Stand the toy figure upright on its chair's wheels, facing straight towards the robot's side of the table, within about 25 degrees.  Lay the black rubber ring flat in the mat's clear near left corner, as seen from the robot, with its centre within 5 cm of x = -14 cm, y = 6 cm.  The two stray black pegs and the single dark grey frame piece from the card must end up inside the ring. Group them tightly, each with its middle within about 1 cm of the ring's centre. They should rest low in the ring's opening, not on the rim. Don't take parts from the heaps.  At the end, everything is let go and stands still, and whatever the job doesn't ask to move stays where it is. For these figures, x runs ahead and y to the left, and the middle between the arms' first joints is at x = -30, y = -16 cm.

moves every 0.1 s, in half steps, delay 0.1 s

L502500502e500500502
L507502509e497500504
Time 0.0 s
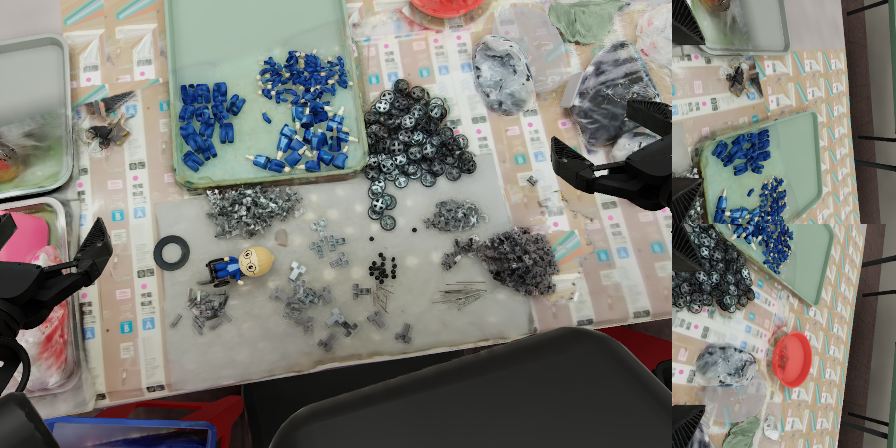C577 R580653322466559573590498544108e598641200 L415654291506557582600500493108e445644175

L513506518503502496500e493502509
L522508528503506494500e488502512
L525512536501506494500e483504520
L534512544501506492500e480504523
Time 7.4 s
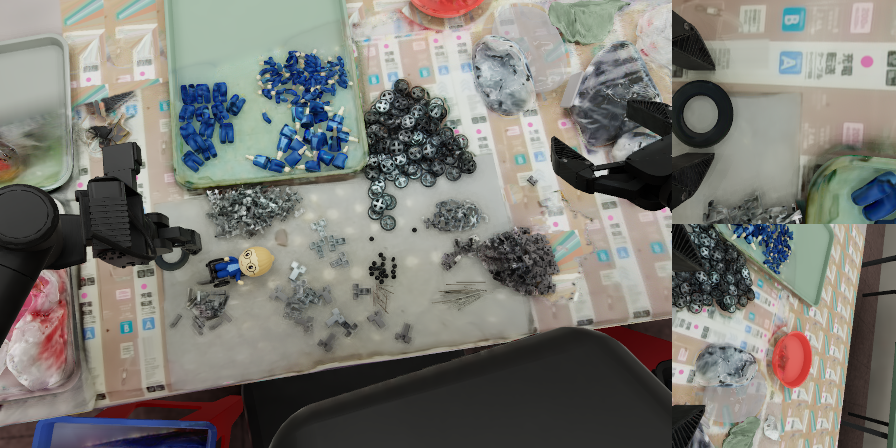C577 R580653322466559573590498544108e598641200 L430714286500600500598500519076e403621221

L502496500500500500488
L500496500500500500479
L496498499500500502484
L496500497500500502489
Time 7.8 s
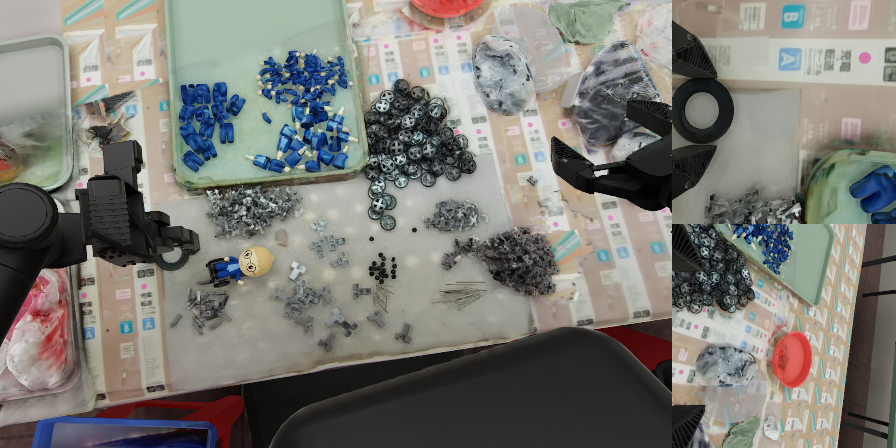C577 R580653322466559573590498544108e598641200 L431713287500600500598500519061e403621221

L498500498500500500493
L498494498500500500493
L498488498500500500493
L500464498
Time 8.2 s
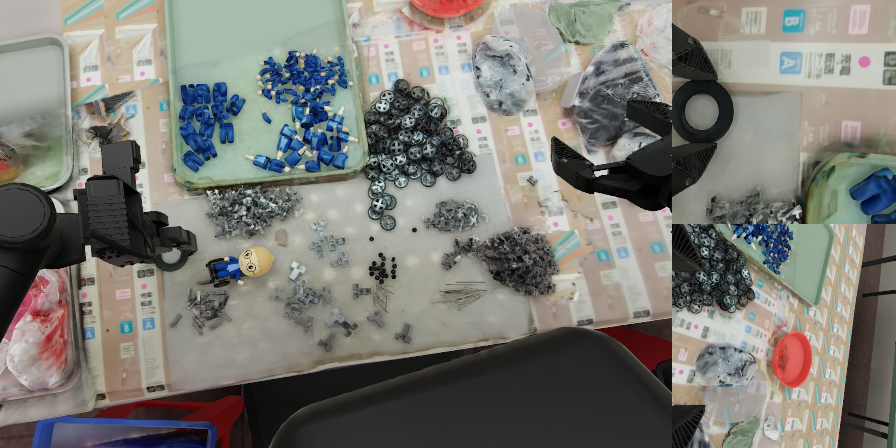C577 R580653322466559573590498544108e598641200 L430712286500600500598500518059e402620221

L500444500
L497460506
L499486506
hold
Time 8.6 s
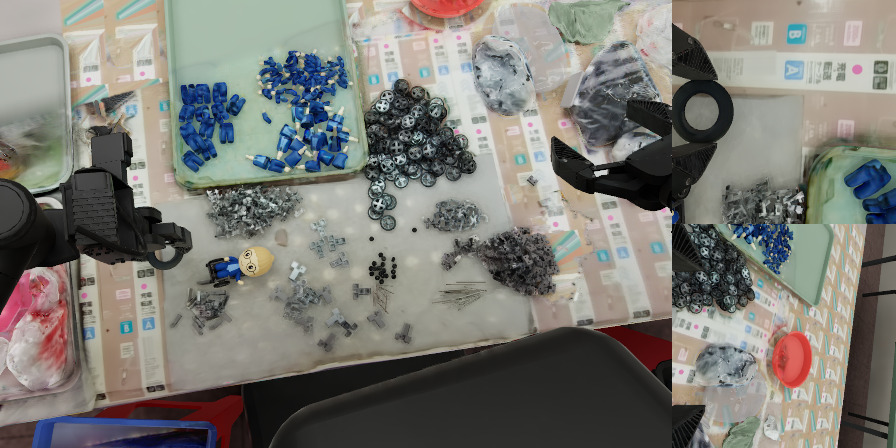C577 R580653322466559573590498544108e598641200 L430705286500600500598500518059e400618220

hold
L505488493
L510478485
L519472469
L529468456
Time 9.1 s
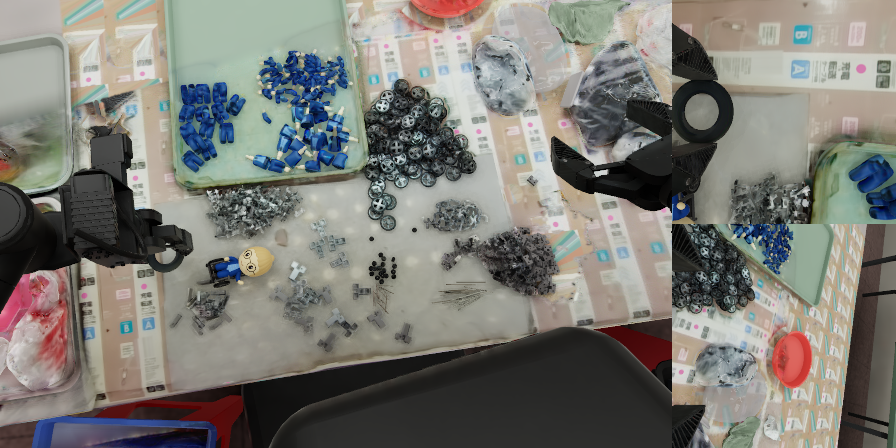C577 R580653322466559573590498544108e598641200 L432702284500600500598500519059e399616218

L537480445
L540492441e479474466
L543498436e479472468
L541500436
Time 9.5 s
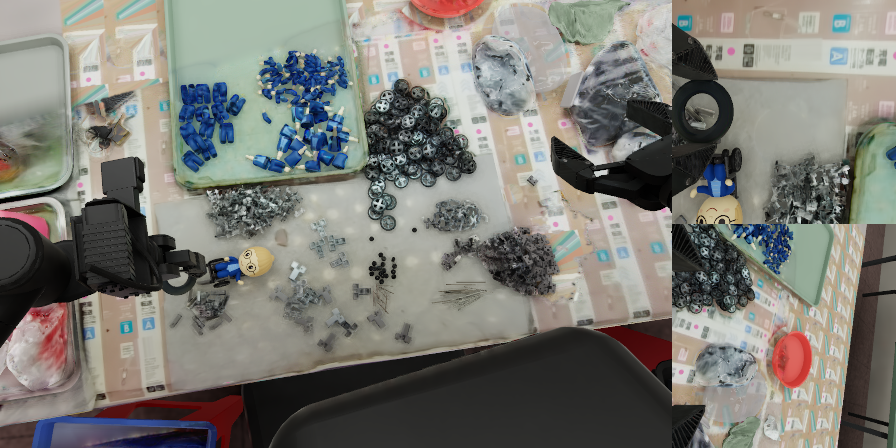C577 R580653322466559573590498544108e598641200 L439698274500600501598500519059e395613211

L543502436
L541502436
L538506437
L538512439
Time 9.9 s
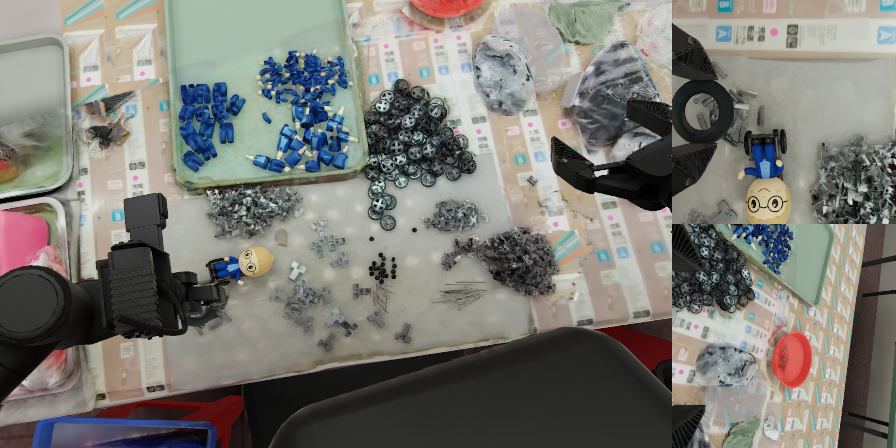C577 R580653322466559573590498544108e598641200 L447698262500600501598500519059e393611205

L538526441
L532532448e502504488
L524524465e501500496
L516520476
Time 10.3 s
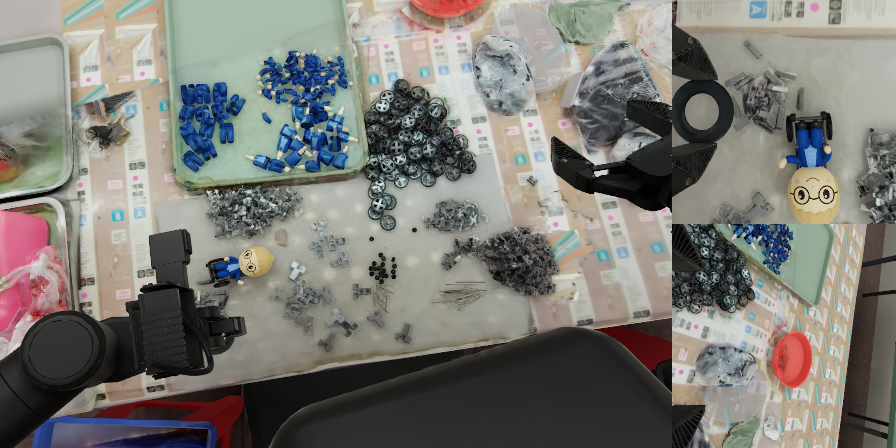C577 R580653322466559573590498544108e598641200 L453703252500600500598500519059e394611201

L513522482
L516524478
L513518484
L508516489
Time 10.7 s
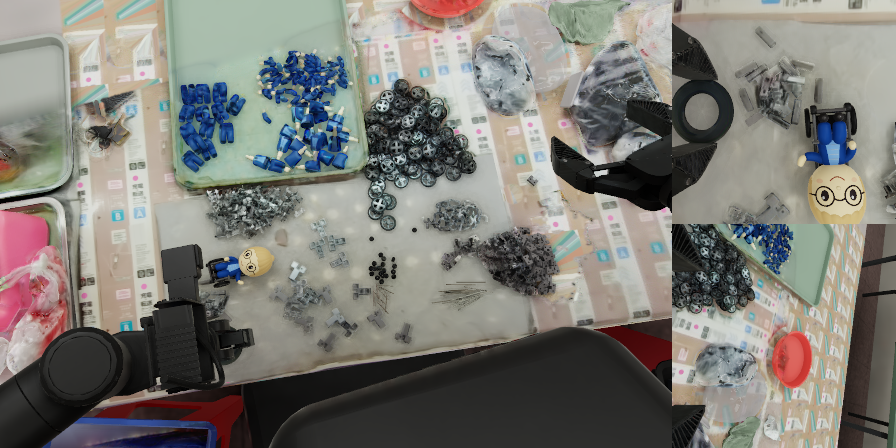C577 R580653322466559573590498544108e598641200 L455707249500600500598500518059e395612200

L505516495
L505514495
L505514497
L505512497
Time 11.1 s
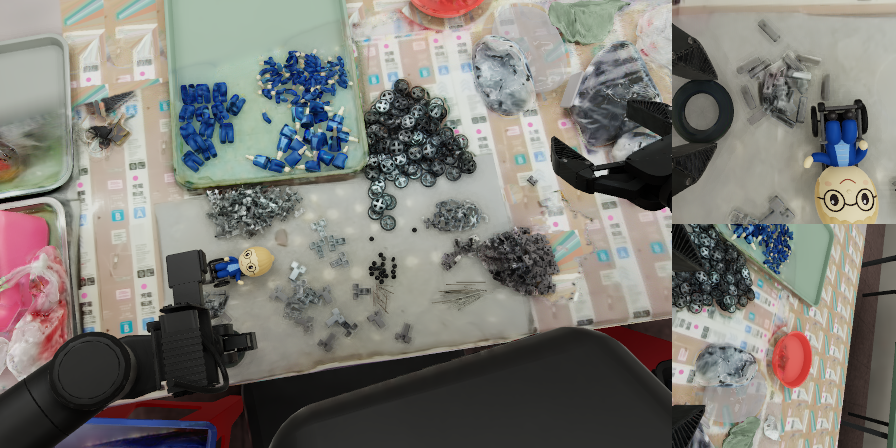C577 R580653322466559573590498544108e598641200 L456710247500600500598500518059e395614200

L502512498
L502512498
L502508498500500500515
L502502498500502500515
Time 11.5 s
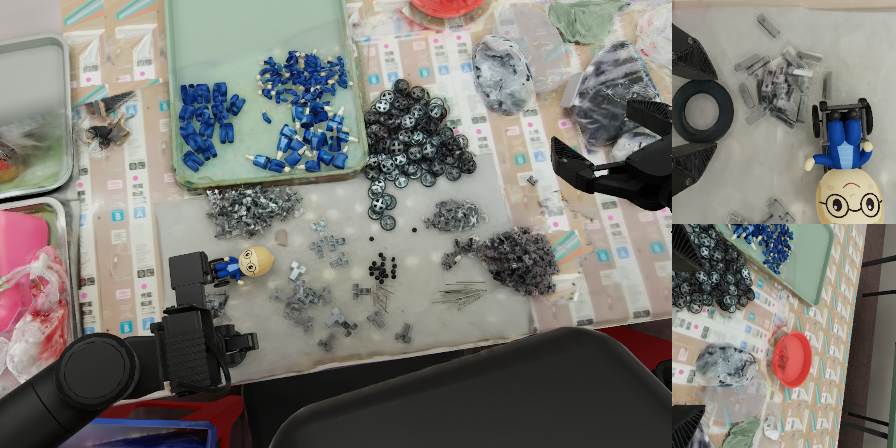C577 R580653322466559573590498544108e598641200 L456712247500600500598500519060e396615200

L502500498500500500512
L502500500500500500505
hold
hold
